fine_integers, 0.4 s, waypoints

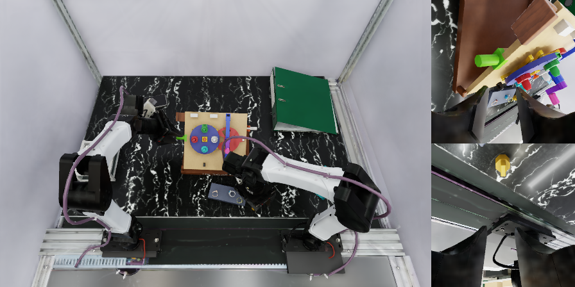R 94 -136 103, -4 -10 -99, 63 -77 5, 36. L 344 164 143, 40 -60 -69, 22 -67 71, 37. Camera -178 10 968, 51 1 -86, 0 -100 -1
9436,-13591,10311,28783,10263,-1178,3564,34414,16391,14315,23249,4641,3806,3653

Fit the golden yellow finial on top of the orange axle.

11107,-12976,8684,29482,10566,328,3588,34402,16395,14308,23266,4623,3782,3734
